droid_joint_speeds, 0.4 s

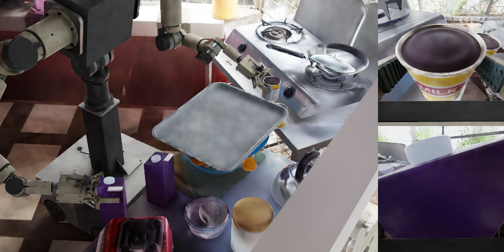R joints 130 -31 36 65 12 39 -131, 594 -539 208, 82 56 -10, 56 -83 1, 66. L joints -106 -95 113 -96 33 42 -32, 697 381 90, 91 -1 -42, -2 -100 0, 74. Base. Camera 1341 -1305 1326, -42 65 -63, 84 54 0

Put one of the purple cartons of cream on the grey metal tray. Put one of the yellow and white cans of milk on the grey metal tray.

[-0.04, 0.07, 0.09, 0.27, 0.01, -0.23, 0.03, 0.66, -0.04, 0.00, 0.07, -0.07, -0.05, 0.12, 0.05, 0.55, 0.000, 0.000, 0.000]
